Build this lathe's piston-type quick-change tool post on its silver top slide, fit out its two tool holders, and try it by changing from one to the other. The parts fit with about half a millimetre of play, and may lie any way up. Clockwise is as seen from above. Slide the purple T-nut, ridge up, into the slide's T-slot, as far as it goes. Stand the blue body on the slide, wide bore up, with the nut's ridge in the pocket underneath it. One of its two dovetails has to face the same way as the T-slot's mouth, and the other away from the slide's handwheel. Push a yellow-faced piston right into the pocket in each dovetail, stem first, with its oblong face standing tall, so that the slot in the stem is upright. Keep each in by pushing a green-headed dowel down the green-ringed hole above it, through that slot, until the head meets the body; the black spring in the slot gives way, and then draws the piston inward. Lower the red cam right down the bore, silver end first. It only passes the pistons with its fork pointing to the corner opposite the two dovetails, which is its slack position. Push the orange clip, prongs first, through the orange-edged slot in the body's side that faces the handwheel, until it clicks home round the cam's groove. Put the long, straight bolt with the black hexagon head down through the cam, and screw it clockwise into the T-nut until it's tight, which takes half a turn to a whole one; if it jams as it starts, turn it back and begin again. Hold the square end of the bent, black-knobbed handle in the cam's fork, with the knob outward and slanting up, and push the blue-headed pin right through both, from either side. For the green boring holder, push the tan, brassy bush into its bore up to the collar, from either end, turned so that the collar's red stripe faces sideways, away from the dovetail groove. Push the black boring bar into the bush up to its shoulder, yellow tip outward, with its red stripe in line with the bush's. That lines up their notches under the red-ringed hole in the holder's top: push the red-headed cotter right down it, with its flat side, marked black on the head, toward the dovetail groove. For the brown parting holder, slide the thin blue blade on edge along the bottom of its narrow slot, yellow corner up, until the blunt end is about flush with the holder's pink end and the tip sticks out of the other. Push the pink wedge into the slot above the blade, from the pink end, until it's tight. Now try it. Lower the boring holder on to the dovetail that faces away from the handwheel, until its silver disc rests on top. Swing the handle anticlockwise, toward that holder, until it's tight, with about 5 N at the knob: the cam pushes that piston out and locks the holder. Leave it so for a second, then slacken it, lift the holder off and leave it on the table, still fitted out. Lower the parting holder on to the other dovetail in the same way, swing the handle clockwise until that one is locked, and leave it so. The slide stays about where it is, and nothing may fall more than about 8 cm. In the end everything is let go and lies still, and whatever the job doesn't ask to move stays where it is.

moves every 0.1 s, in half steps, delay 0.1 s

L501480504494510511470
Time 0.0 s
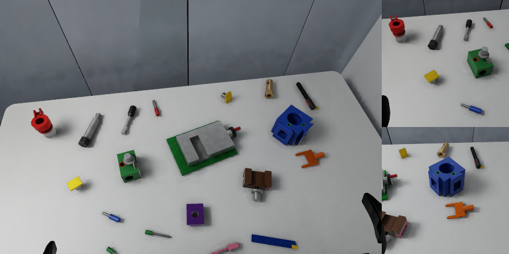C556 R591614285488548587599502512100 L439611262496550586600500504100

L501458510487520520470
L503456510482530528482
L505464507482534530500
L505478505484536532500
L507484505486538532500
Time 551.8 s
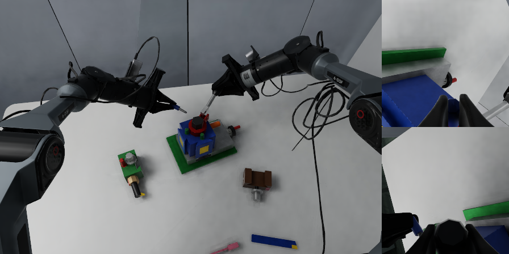C556 R520643369421561506560579489022 L492648360573563524542430557011

L528516504495488495490
L524518501494490497490
L520518503494490497490
L514516502494492497490
L512514500496494499490
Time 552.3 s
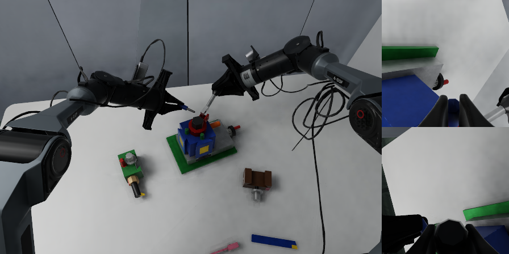C556 R520643369421561506560579489022 L497649360574561527537429560011

L513512496496494499490
L513512496
L510508497
L504504501
L502504502
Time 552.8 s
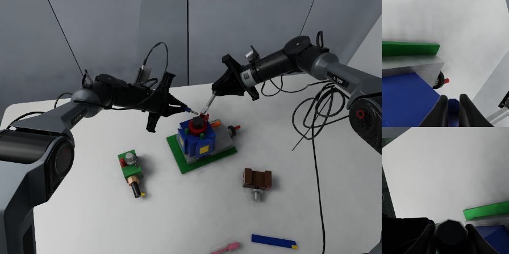C556 R520643369421561506560579489022 L499650359574561527536430562011

L502504502
L502502502
hold
hold
hold
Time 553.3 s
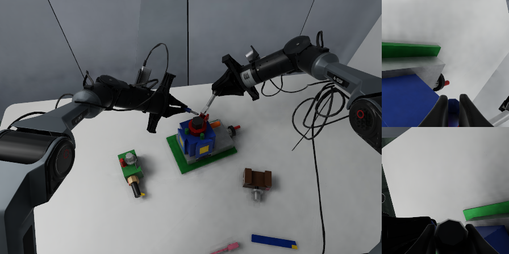C556 R520643369421561506560579489022 L499651359574562528535430563011

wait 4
R500502498500498502490
R498502498499496504490
R499502496499494504490
R497502496499492504490
R497502496500494502490
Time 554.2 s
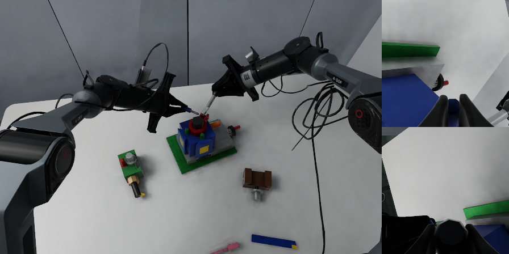C556 R520644369420560504560580489022 L499651360574562528535430563011

hold
hold
hold
hold
R500502500
R500506500
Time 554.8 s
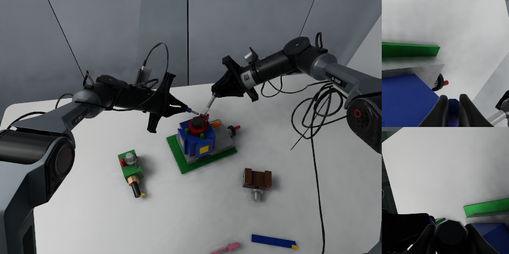C556 R520644369420560503559580489022 L499651360574562528535430563011

R500510500
R500510500
R500512500
R502512500
R502514500
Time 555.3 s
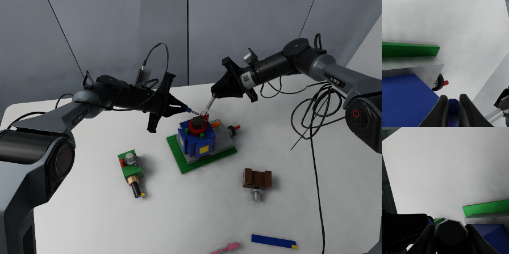C556 R519645369420559502559580491022 L499651360574562528535430563011

R502516500
R502514500
R502512500
R504510501
R504510501
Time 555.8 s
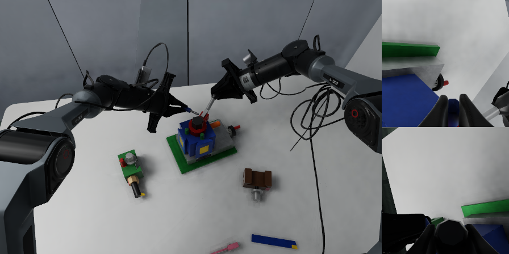C556 R519646368419559502559580491022 L499651360574562528535430563011

R504508503
R501504504
R502500502
hold
hold
hold
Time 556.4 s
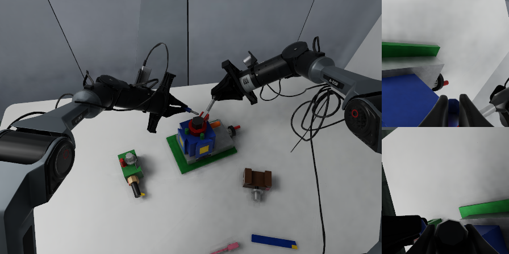C556 R520647368420560502559580490022 L499651360574562528535430563011

hold
R496504497
R495508495
R493508493
R495506493
R495502493
R495502493
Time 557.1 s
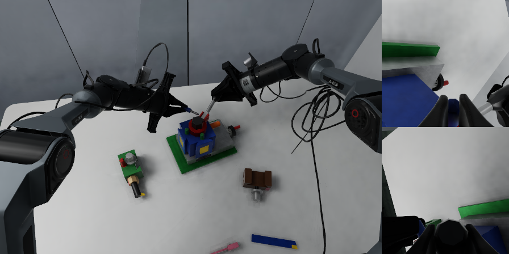C556 R520648368419559503559580489022 L499651360574562528535430563011

R495502493
R495502493
R495502493
R495502493
R495502493
R497502496
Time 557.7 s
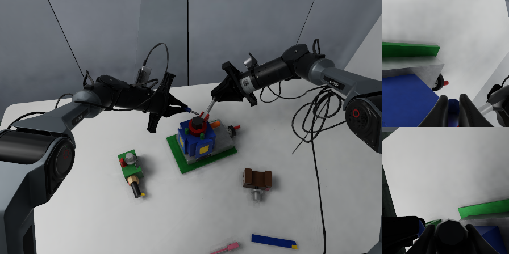C556 R520648368419559503558580489022 L499651360574562528535430563011

R497502496
R496502497
R496502497
R496502497
R496502497
R498502498
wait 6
L500502500500504500490
L500502500500506500490
L502502500500508500490
L500504498500510500490
L499508496498508500490
L497508496498506502490
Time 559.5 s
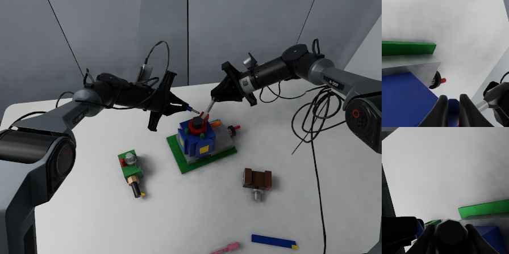C556 R519648368419559503559580490022 L500649360575561527535430561011

L496508497
L496508499
L496508499
L498506500
hold
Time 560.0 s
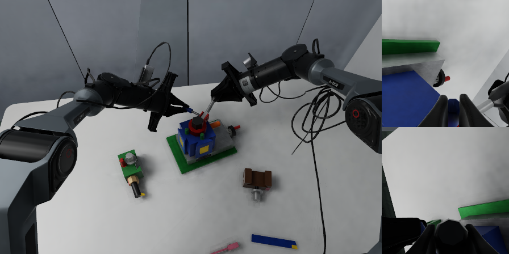C556 R519648368420559503559580490022 L500650359575562524538430561011

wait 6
L503500496
L507498495
L509500493
L511500493
L509498493
L511496493
L513496494
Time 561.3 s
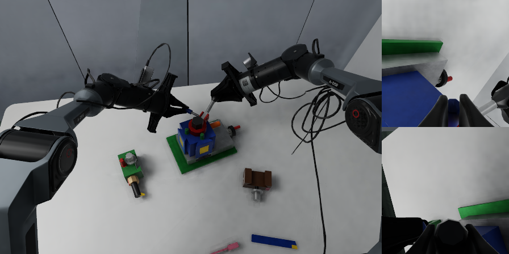C556 R519648368420559503559580490022 L500651359575562524538431562011

L513494496
L513494496
L513494496
L513494496
L513492496
L513492496
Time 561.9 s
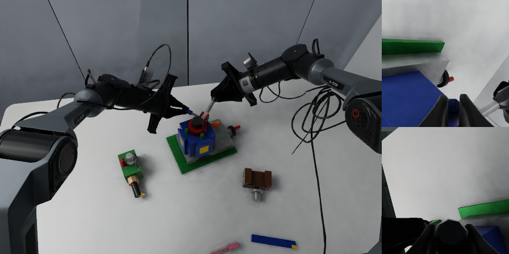C556 R519648368420559503559580490022 L500652359574562524538431562011

L513492496
L512494498
L511496495
L504498497
L496500501
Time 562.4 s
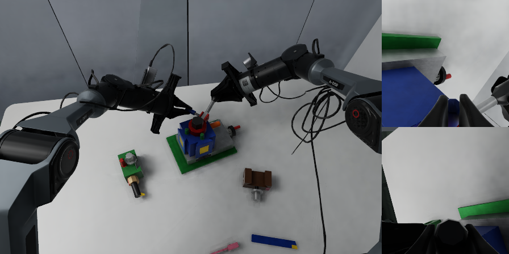C556 R519648368420559503559580490022 L502651358575562524538431561011

L494500503
L494500503
L496500501
L496500501
L496500501
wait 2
R500498502 L498500500502498500490
R499498506 L500500500502496500490
R499498506 L502502498
R499498504 L504500497
R499498504 L506500497
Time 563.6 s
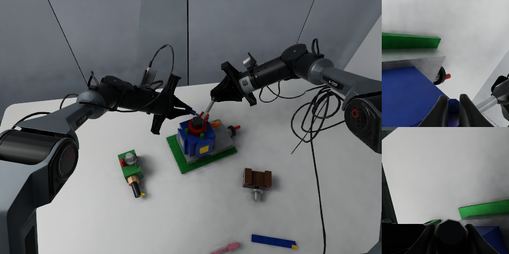C556 R519648368419559503559580490022 L502651358575561525537430561011

R501498504 L507500495
R501498504 L511500493
R501498504 L515500492
R501498504 L520500488
R501498504 L524502487
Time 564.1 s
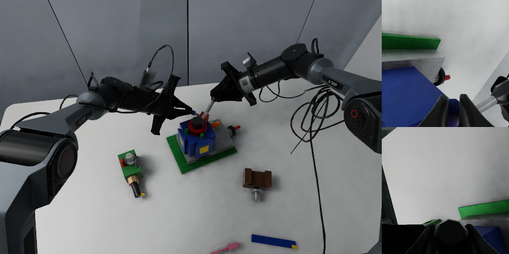C556 R519648368420559502559580490022 L502651358574562527536430562011

R501498504 L524502487
L526502485
L528502484498504500490
L527502481496506497490
L518500484496504497490
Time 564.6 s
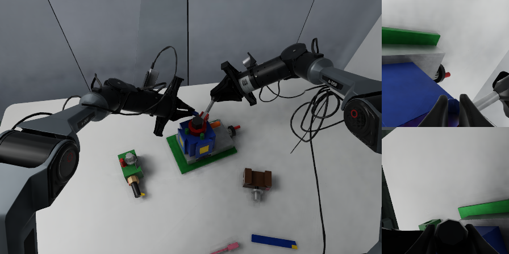C556 R519648368420560502559580490022 L504651356574562527536430561011

L518500484496504497490
L518500484496504497490
L516500484496504497490
L516500484496504497490
L516500484496506497490
L516500484496506499490
L516500484496506499490
L516500486496504497490
L516500486
L514500488
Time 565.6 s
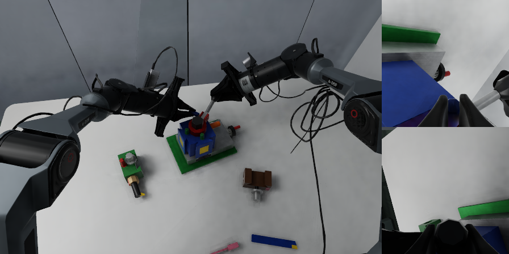C556 R519648368420560502559580490022 L505651356574562526536430562011

L510500489
L505500493
L505500493
L505500493
L505500493
L505500493
L505500495
L505500495
L505500495
L503500494
L503500494
L503500494
L503500496
L503500496
L503500496
L503500496
L503500496
L503500496
L503500496
R500498498500500500514 L502500498500502500514
R500498500500500500508 L500500498500502502512
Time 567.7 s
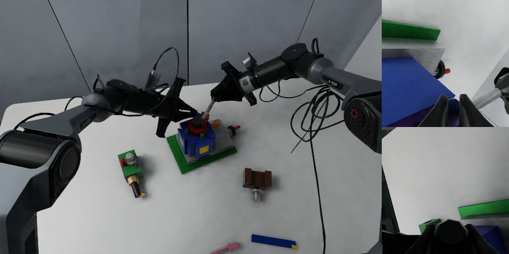C556 R519648368420559502559580490022 L506651355575561525536430562012

R508494499500500500506 L492496497500502502509
R518488498 L474494511503494504500
R536476499 L459482505503494504500
R551462495 L445472501504494503500
R545466494 L451478508504492503500
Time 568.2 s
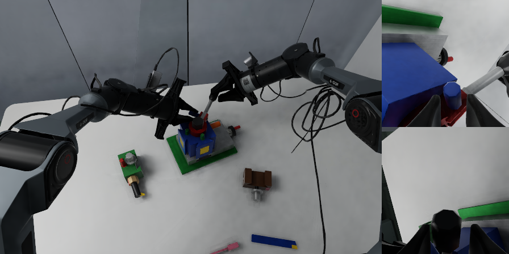C556 R521647369420559503559580489030 L505648351576561521538431562022

R529478492 L461490517503492504500
R513490490 L466500532507488507500
R508494487 L459506547509482509500
R508494489 L459506551509480507500
R507494491 L459506551509480507500
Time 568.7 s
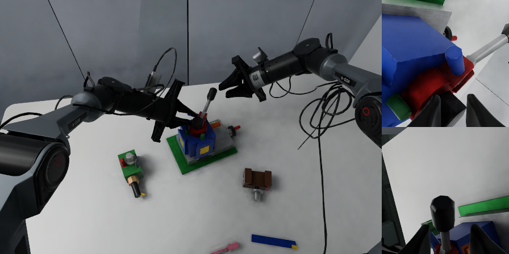C556 R525644369419559504558580489030 L505645346579560515540432561022

R503496494 L461506547509482507500
L466504544509482507500
L475504533507488505500
L487502519504492503500
L495502507
